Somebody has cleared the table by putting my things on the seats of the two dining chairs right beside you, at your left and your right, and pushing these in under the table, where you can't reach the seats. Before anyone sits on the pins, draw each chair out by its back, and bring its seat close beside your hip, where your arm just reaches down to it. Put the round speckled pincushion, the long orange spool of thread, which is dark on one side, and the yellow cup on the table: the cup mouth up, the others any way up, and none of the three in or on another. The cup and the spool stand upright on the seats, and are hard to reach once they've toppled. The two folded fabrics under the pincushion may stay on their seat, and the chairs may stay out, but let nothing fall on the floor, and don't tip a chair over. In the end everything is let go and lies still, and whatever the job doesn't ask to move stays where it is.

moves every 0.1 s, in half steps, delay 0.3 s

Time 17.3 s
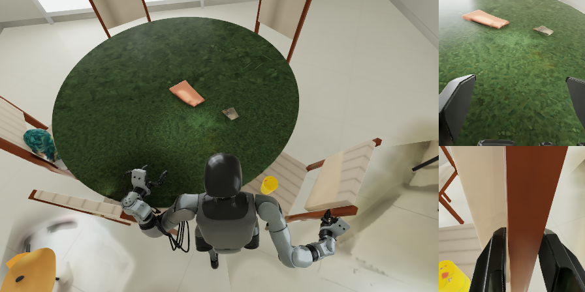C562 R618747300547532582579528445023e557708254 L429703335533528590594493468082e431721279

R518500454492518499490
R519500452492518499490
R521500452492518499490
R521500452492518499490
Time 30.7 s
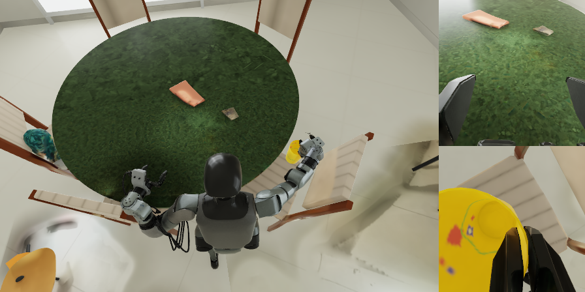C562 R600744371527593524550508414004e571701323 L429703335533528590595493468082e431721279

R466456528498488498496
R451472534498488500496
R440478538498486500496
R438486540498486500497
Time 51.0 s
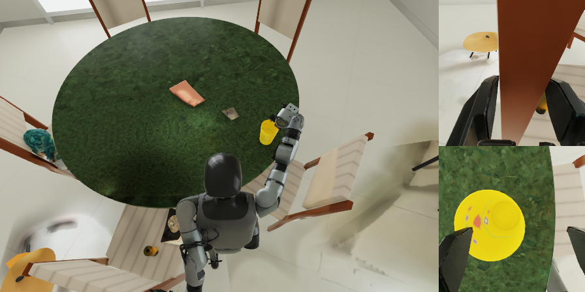C562 R566716394515592537575514436081e556679338 L425748220408531524522491597040e472711250

L531492452493476493490
L531492452493476493490
L531492452493476493490
L531492452493476495490
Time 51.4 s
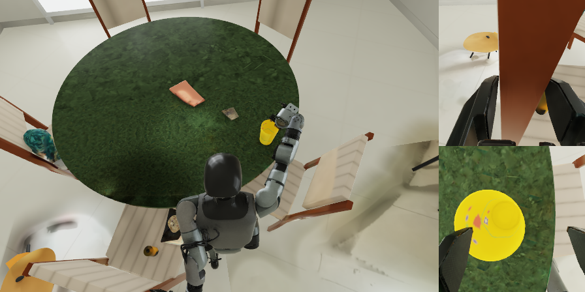C562 R566716394515592537575514436081e556679338 L425748220408531523522491597040e473712250

L531492452493476495490
L531492452493478495490
L500500500500500500490
hold
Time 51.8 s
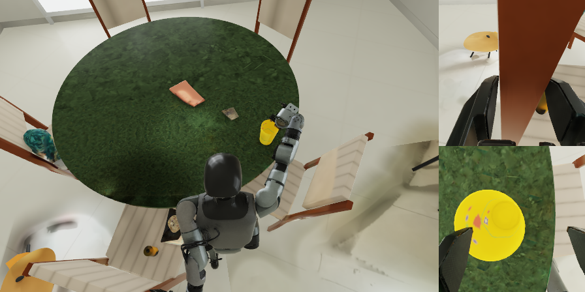C562 R566716394515592537575514436081e556679338 L425748220408531523521491597040e473711250

hold
L505502495
L507502491
L520502489499496494490
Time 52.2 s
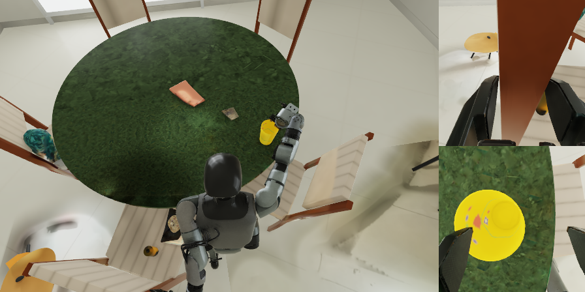C562 R566716394515592537575514436081e556679338 L425748220407530523521492597040e473712250

L528502486497494490490
L535500482496494487490
L545500478496492485490
L550500474494490485490
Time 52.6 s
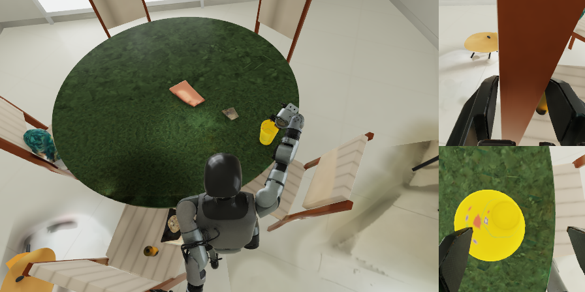C562 R566716394515592537575514436081e556679338 L425748220408531523521491597040e474711250

L554500471494488485490
L558500473494486485490
L556500477494486487490
L557500481494486487490
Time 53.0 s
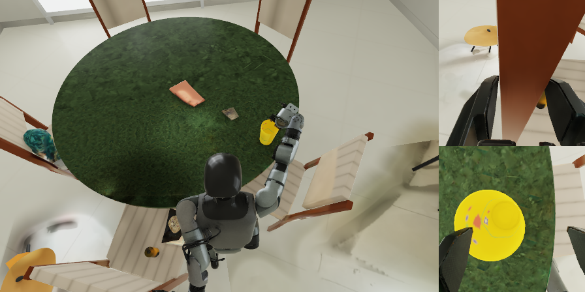C562 R566716394515592537575514436081e556679338 L428748219409536522521492598040e476709250

L553498483494488487490
L548500486495488489490
L544500486495488489490
L542498485497490492490
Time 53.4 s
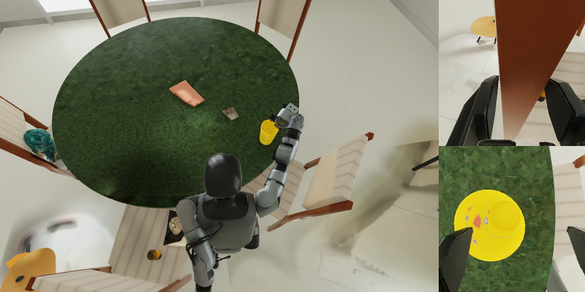C562 R566716394515592537575514436081e556679338 L436748217411542517515493599040e481706250

L542498487497490494490
L540498487499490496490
L542498487499490496490
L536496487498490498490
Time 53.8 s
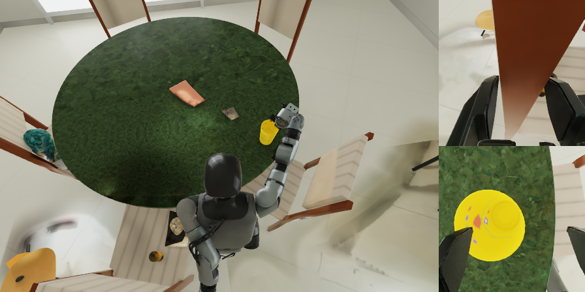C562 R566716394515592537575514436081e556679338 L439748217412545514512494599040e484704251

L536496487498490498490
L536498487498490498490
L534498488499490496490
L532498488498490498490
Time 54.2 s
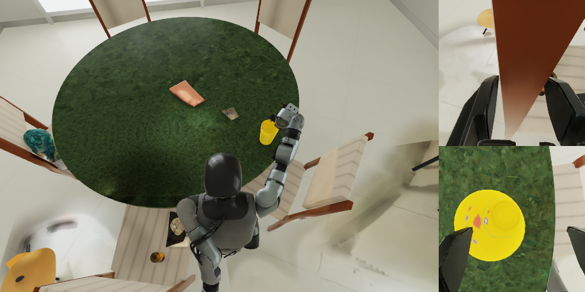C562 R566716394515592537575514436081e556679338 L443748217412545512510493599040e486704252

L532498488498490498490
L528496488496492497490
L530498488498492498490
L532498488498490498490
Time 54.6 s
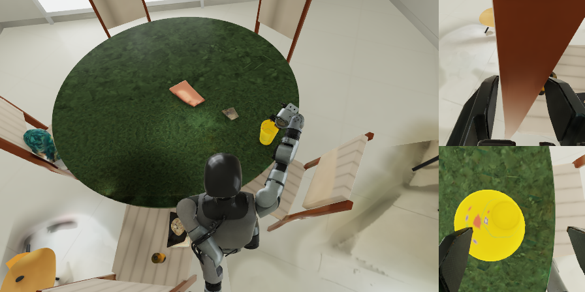C562 R566716394515592537575514436081e556679338 L445748217412546511509493599040e487704252

L528498486498490498490
L521498491498492498490
L517498492496492497490
L515498496498492498490
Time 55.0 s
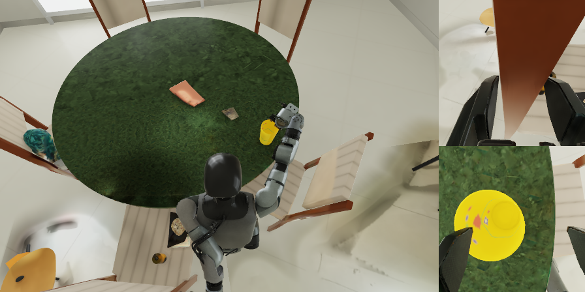C562 R566716394515592537575514436081e556679338 L447748217412545510508493599040e487704253

L512498498498494498490
L510496499
L508496501
L508498501
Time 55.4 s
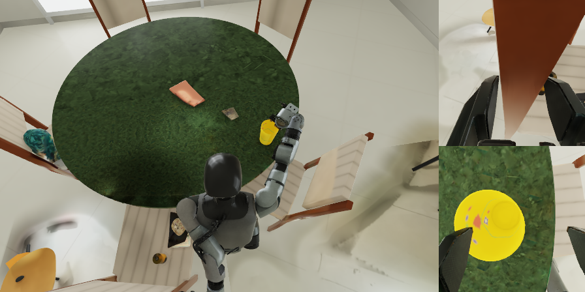C562 R566716394515592537575514436081e556679338 L447748217411546508506493600039e488704253

L506498501
L506496499
L506496499
L506496499
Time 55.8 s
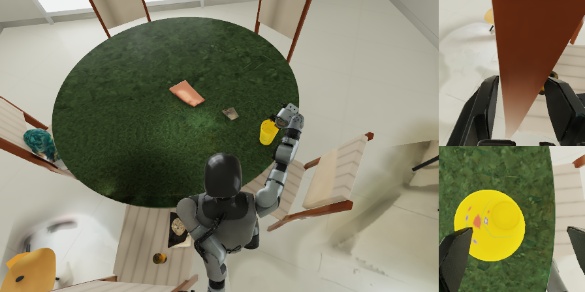C562 R566716394515592537575514436081e556679338 L448748217412546507504494600039e490703254

L506498499
L506498499
L504498499
L504496499
L506498499
L504498499
L504498499
L504496499
L506498497500498498540
L509500495501496496540
L509498493498496498537
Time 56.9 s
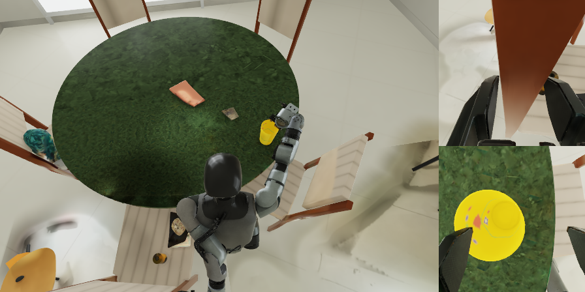C562 R566716394515592537575514436081e556679338 L448748217412546506504494600039e490702254

L499496496498500500517
L507488493499500494500
L515482490500502488500
L521482493502504484500
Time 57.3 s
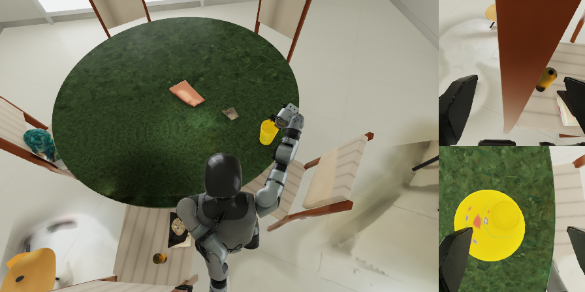C562 R566716394515592537575514436081e556679338 L450748217412548506502492600080e491702254

L517488496504504486500
L517488494505506478500
L521488493506508467500
L525494495508510459500
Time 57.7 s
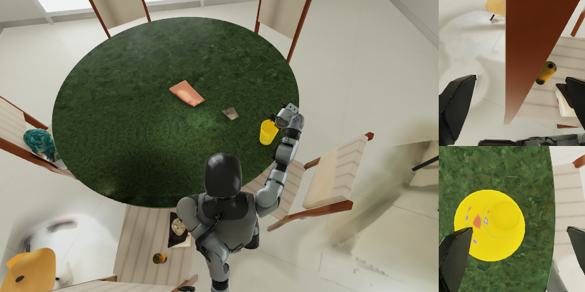C562 R566716394515592537575514436081e556679338 L454745216416553506502491600081e492698254

L528504502510508455500
L527512510510508459500
L529516512507508463500
L523516511506506469500
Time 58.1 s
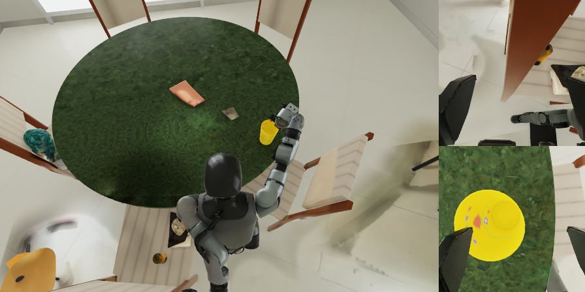C562 R566716394515592537575514436081e556679338 L459743215430570513504485599081e491692252

L521514511504506472500
L519514511503504476500
L520518513503504476500
L518518513503506478500
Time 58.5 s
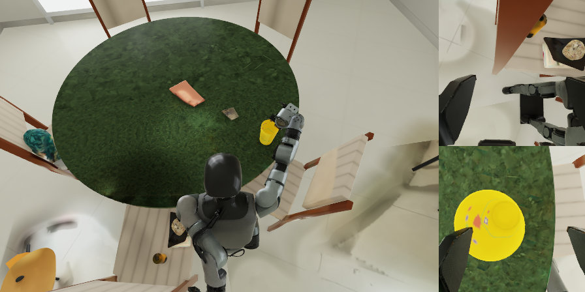C562 R566716394515592537575514436081e556679338 L464745218444581519504480598081e490688252

L516518514501506480500
L514518514500506482500
L514520516500506482500
L514520516500506482500
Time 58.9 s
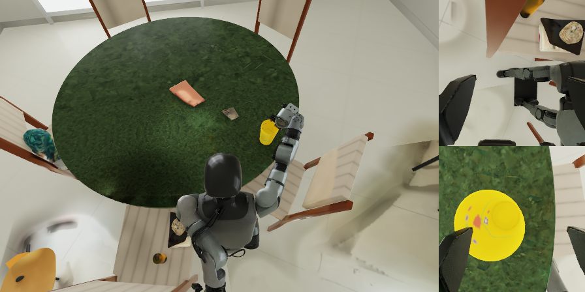C562 R566716394515592537575514436081e556679338 L468748221455586523502476597081e490686252

L514520518500506484500
L512518516500506486500
L510520515500504488500
L508522517500504488500
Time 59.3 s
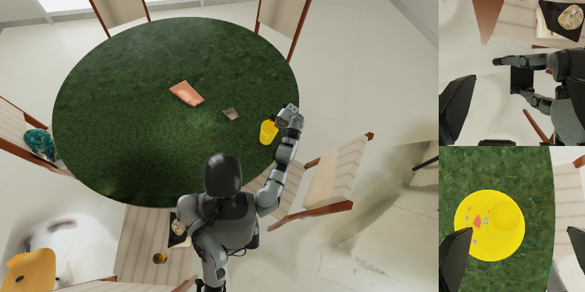C562 R566716394515592537575514436081e556679338 L471752225465590526502473596081e490684252

L506522519499504490500
L506522519497506490500
L504522519497506492500
L505524521497504492500
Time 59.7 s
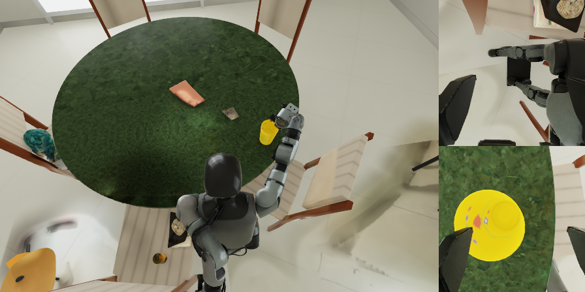C562 R566716394515592537575514436081e556679338 L473755229470591528501471596081e490684252

L505524521499504492500
L503514510499504494500
L499514510497504496500
L492520513497504496500
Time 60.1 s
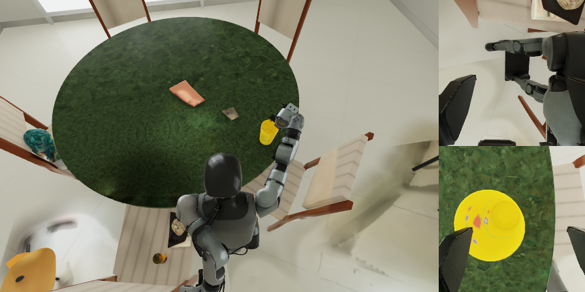C562 R566716394515592537575514436081e556679338 L474760233476593529501471596081e491683253

L489524521497506496500
L489526521497506496500
L489524521499506496500
L492518513498506498500
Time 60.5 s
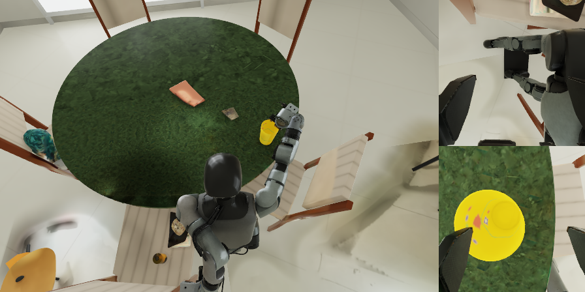C562 R566716394515592537575514436081e556679338 L474762236478593528501471596081e491684253

L487516510496504497500
L480518511494504499500
L476522515
L474522515496504501500
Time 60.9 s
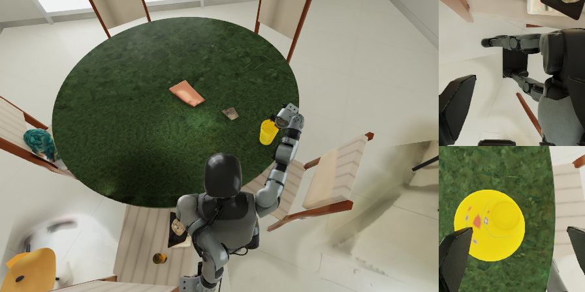C562 R566716394515592537575514436081e556679338 L472766239479594528502472596081e490685252

L470522512496504501500
L468520512496502503500
L470518512496502503500
L468518510496502503500
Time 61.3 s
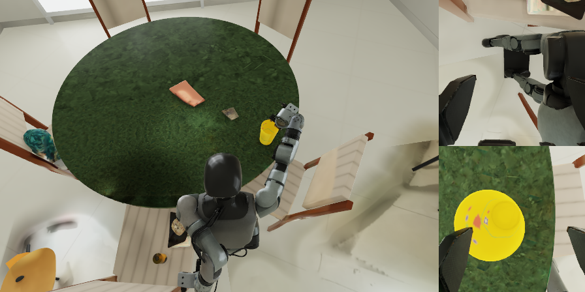C562 R566716394515592537575514436081e556679338 L470769242481594527503473596081e490686252

L464518509496502503500
L462516509493502505500
L462516509493500505500
L462516509495500505500
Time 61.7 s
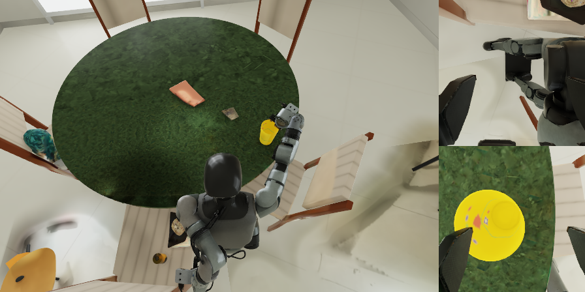C562 R566716394515592537575514436081e556679338 L466773244480595525503475597081e488688251

L462516509495500505500
L463516507493500505500
L465514507495500505500
L465514507495500505500
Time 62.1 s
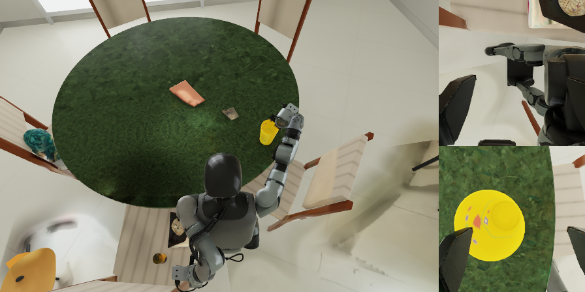C562 R566716394515592537575514436081e556679338 L462776246478595522503478597081e487690250

L463514507495500505500
L461514507495500505500
L459514507495500505500
L459514507493498507500
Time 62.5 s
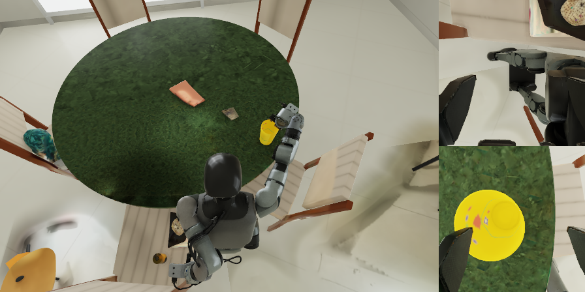C562 R566716394515592537575514436081e556679338 L457779248476595519503481598081e485693249

L459514507493498507500
L459512507495498507500
L463510507495500505500
L463512503495498505500
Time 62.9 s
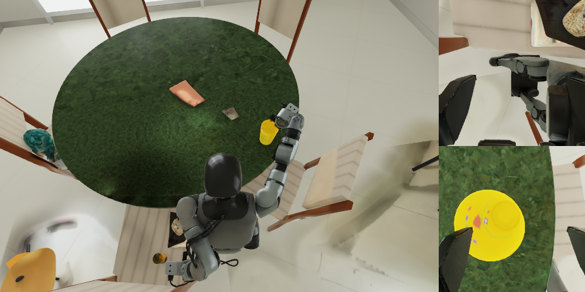C562 R566716394515592537575514436081e556679338 L452781249474595517503483599081e483696249

L461514503493498505500
L459514503493498507500
L459512503493498507500
L459512503495496507500
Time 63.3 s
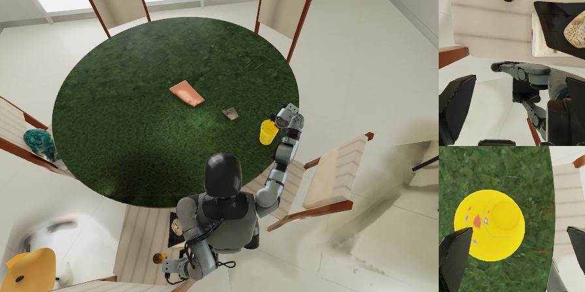C562 R566716394515592537575514436081e556679338 L447784250472595514502486599081e480699248

L455512504495496507500
L457514504495496507500
L461510503495498507500
L462512501495496507500
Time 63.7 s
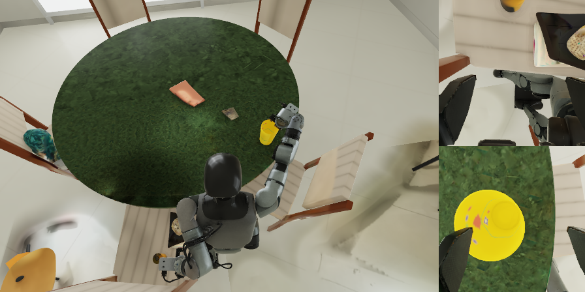C562 R566716394515592537575514436081e556679338 L443787251470595511501488599081e478702248

L460512501493496507500
L457514502493494507500
L457514502495494507500
L455514502495494507500
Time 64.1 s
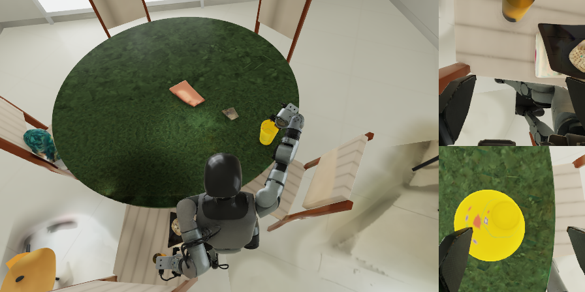C562 R566716394515592537575514436081e556679338 L438789252468594508499491600081e475706248

L456514500495494507500
L458512500495494507500
L462510501495494507500
L464510501495494507500
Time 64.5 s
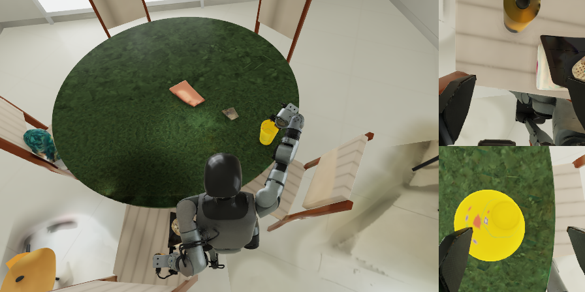C562 R566716394515592537575514436081e556679338 L432793252465594504496494600081e472710249

L466512501495494507500
L467512502497494506500
L469510502497494506500
L472508500497494506500
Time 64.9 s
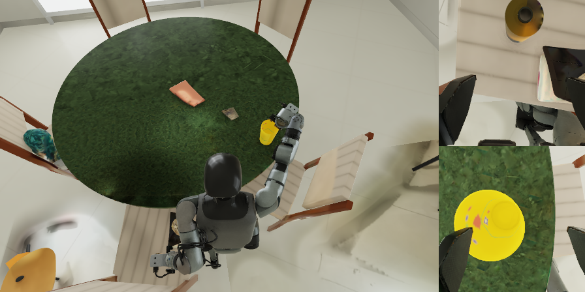C562 R566716394515592537575514436081e556679338 L428796253463593501493496600081e469713251

L473506502497494506500
L473506502497496506500
L473504502499496506500
L475504503499496506500
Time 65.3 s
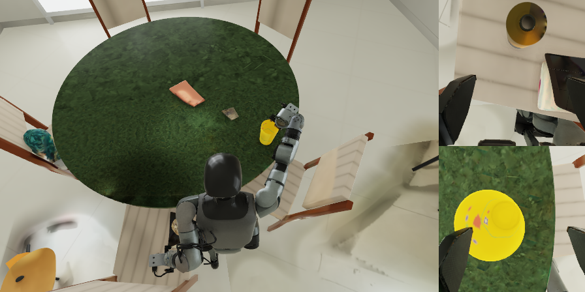C562 R566716394515592537575514436081e556679338 L426798252463593499490497599081e467716252

L475504505499496506500
L475504505499498506500
L475502503
L477502503499498504500
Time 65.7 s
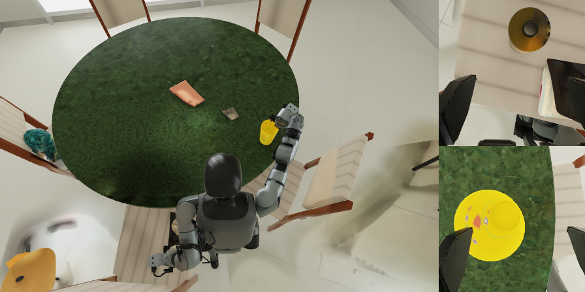C562 R566716394515592537575514436081e556679338 L425800252462592497487498599081e466718253

L477502507499496504500
L477502509499496504500
L479502507499496506500
L479502505
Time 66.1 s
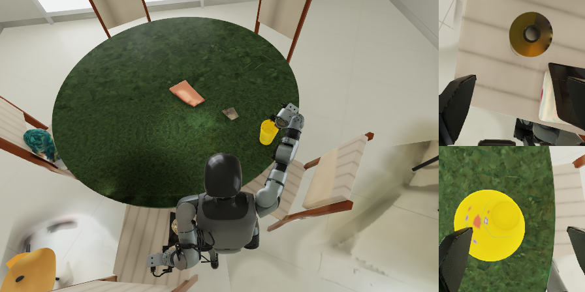C562 R566716394515592537575514436081e556679338 L423801252462592496486499599081e465719254

L477502505499498506500
L479504503
L477502505499498504500
L479500505
